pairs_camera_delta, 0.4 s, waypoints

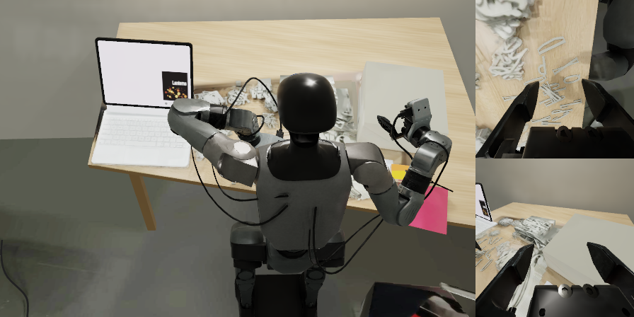R 415 -121 1347, -40 -57 72, 91 -31 26, 82. L 58 14 1418, 22 58 78, -22 81 -54, 62. Camera 1236, 0 -55 -83

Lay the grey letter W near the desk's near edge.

R: position x=+0 y=+0 z=+0 | L: position x=-20 y=-18 z=+10 rotation rx=+1.0 ry=+15.4 rz=+27.0 grip=+1
